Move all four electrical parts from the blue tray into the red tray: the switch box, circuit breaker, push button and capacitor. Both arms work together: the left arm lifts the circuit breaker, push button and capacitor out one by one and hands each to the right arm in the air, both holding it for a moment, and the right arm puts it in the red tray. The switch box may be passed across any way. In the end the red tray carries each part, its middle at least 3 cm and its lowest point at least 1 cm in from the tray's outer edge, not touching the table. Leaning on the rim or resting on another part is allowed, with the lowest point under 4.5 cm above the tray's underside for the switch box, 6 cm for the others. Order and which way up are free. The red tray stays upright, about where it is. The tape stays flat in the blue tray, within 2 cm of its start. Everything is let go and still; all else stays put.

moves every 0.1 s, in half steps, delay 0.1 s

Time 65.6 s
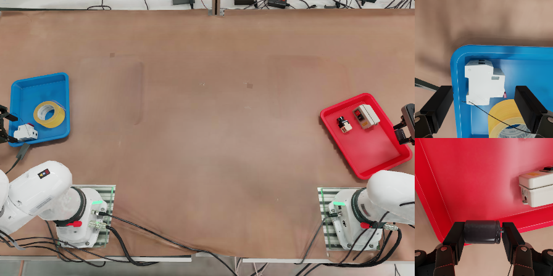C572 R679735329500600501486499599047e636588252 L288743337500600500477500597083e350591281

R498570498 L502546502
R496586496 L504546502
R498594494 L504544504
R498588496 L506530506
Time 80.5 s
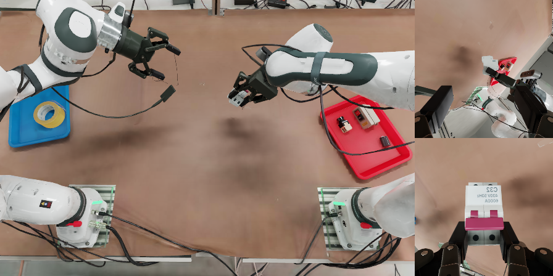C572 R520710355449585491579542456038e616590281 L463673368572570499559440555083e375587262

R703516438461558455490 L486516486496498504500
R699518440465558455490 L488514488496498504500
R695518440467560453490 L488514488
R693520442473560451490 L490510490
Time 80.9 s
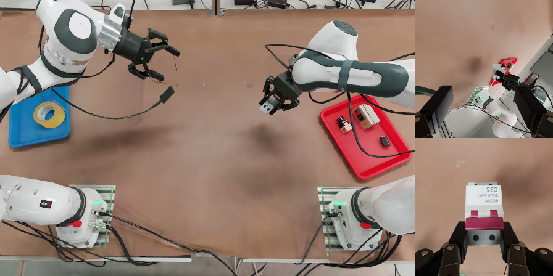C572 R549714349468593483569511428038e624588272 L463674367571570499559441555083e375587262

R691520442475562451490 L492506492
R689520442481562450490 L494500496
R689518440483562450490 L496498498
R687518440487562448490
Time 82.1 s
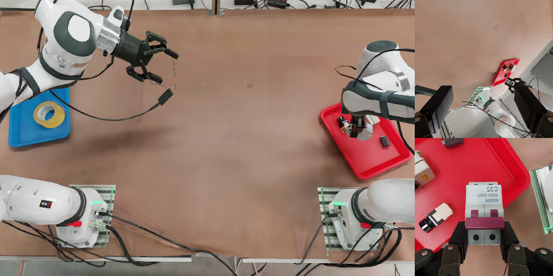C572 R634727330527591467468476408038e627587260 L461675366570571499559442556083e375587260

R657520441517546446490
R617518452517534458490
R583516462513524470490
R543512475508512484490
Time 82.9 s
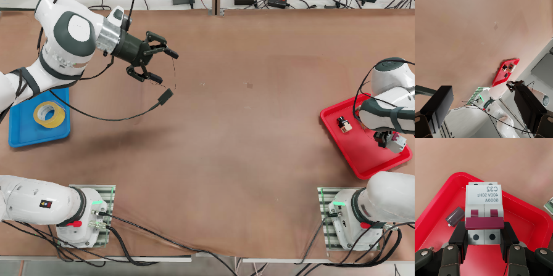C572 R661729322545582464439499421038e625587261 L461675366570571499559442556083e375587260

R500508488
R500506488
R502502490
R502496496
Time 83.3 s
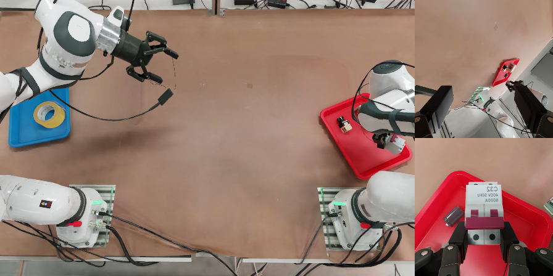C572 R661731320545582465439499420038e625587261 L461675366570571499559442556083e375587260

R504494500
R502492502
R502494502
hold
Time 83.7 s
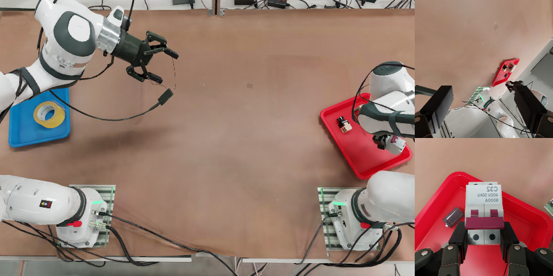C572 R661731320546582466439500420038e624587260 L461675366570571499559442556083e375587260

hold
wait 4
R498512500
R498524502
R498548502
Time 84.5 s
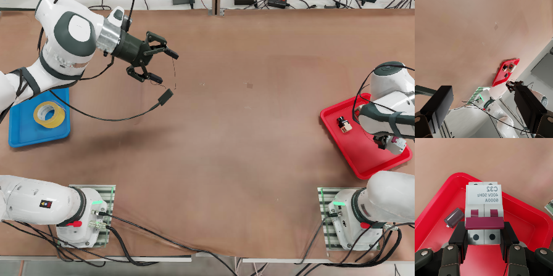C572 R662730320546582466440501420038e624587259 L461676366570571499559443556083e375587261

R498570502
R496586500
R492596500496506502490
R490594500494506504490
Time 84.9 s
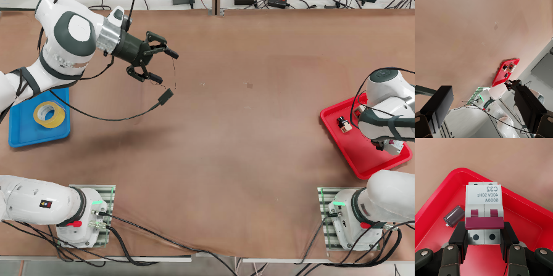C572 R663738321548582469442503419038e626587266 L462675366570571499559442556083e375587261

R490588502494506504490
R492574506496506502490
R492562510498508502490
R494546510498508502490
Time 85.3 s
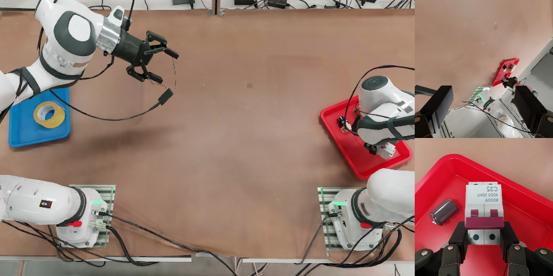C572 R662747319547582467442501418038e630588277 L462675366570571499559442556083e375587261

R494532508498506502490
R496522508498506500490
R498518506
R498516504
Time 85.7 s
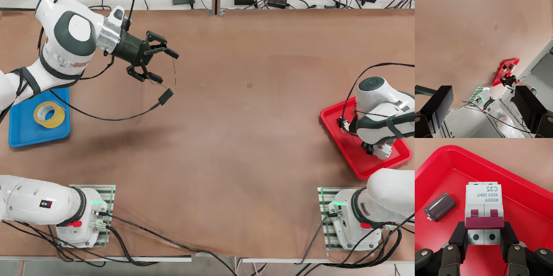C572 R661750320546582467442500419038e633589283 L462675366570571499559442556083e375587261

R498516504
R498514502
R498512502
R500508500
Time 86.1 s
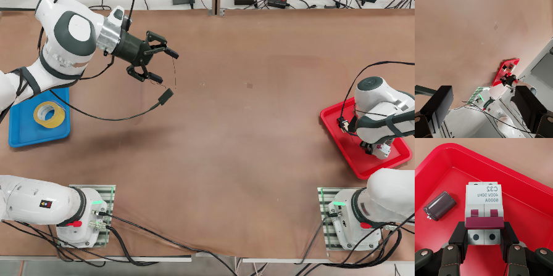C572 R661751321546582466440500420038e633590284 L462675366570571499559442556083e375587261

R504502500
R504498498
R506494498
R504494498
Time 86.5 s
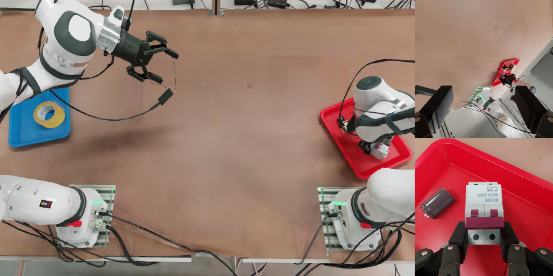C572 R661752321545582465439499421038e635591287 L462675366570571499559442556083e375587261

R504494498
R502494498
R502494498
R502494498
R502494498
R502494498
R500494500502498500521
R500492500502498500521
R500492498502498500521
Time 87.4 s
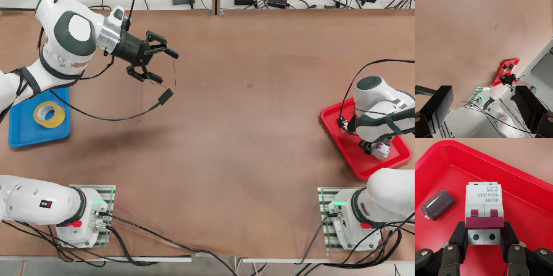C572 R661752321545582465439500421043e634591286 L462675366570571499559442556083e375587261

R500492496500498500515
R496480494
R494466492
R492432492
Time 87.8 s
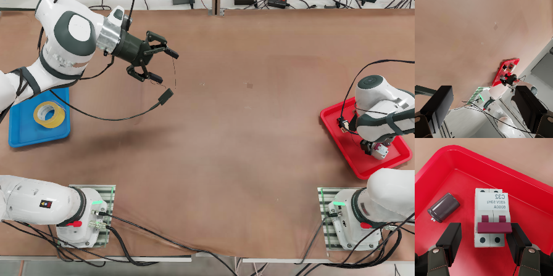C572 R663750322547581466440501420058e633590284 L462675366570571499559442556083e375587261

R486402492
R482390492
R478392494502500504500
R476424490
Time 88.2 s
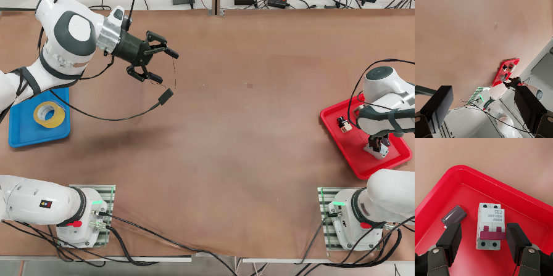C572 R664738322547580464439500421058e629588272 L462675366570571499559442556083e375587261

R474456487500500506500
R474486487500500508500
R472506487498500510500
R470512491496502510500
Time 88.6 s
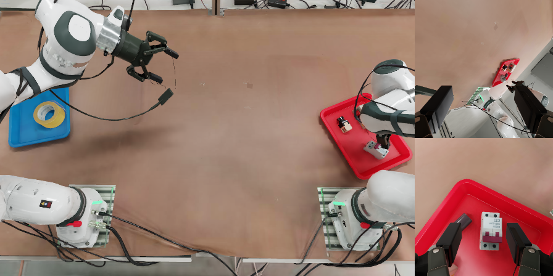C572 R665728322549580466440503420058e624587259 L462675366570571499559442556083e375587261

R470514493496502512500
R470512495498502510500
R470512495498502510500
R476510498498500508500
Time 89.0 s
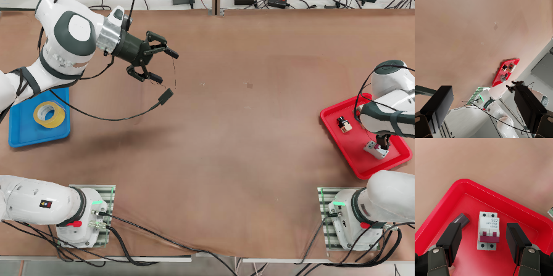C572 R663729321547581465439501421058e624587259 L462675366570571499559442556083e375587261

R482508500498500506500
R490506500
R496504500
R500504500
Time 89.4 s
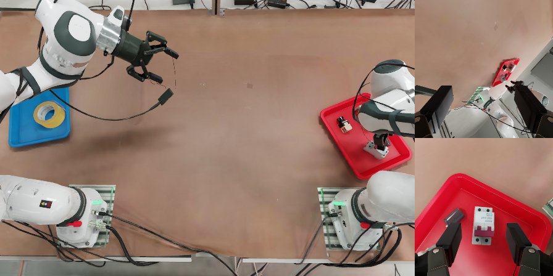C572 R661729320545582465439499420058e624587259 L462675366570571499559442556083e375587261

hold
hold
hold
hold
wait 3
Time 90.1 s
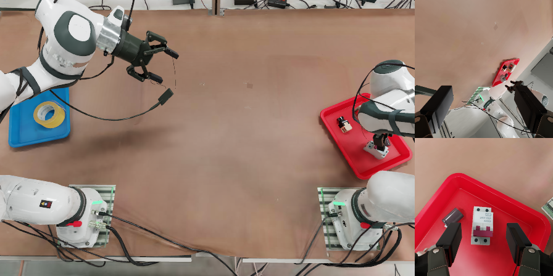C572 R661730320545582464439499420058e624587259 L462675366570571499559442556083e375587261

R502500504
R502500504
R502500504
R502500504
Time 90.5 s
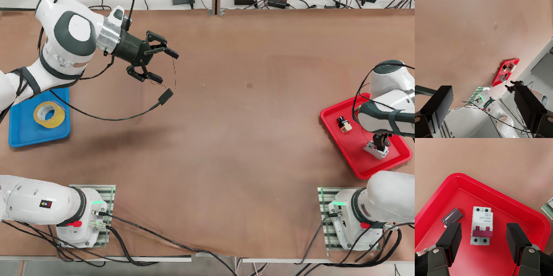C572 R661730320545582464440498420058e624587260 L462675366570571499559442556083e375587261

R502500504
R502500504
hold
hold
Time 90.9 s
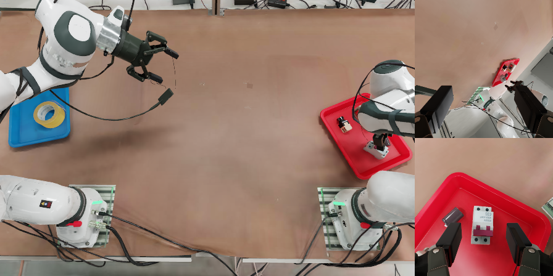C572 R661730320545582464440499420058e624587260 L462675366570571499559442556083e375587261

hold
hold
hold
hold
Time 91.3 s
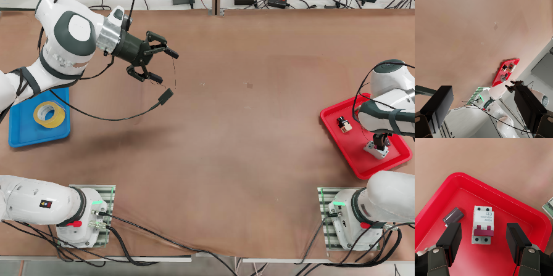C572 R661730320545582464439499421058e624587260 L462675366570571499559442556083e375587261

done
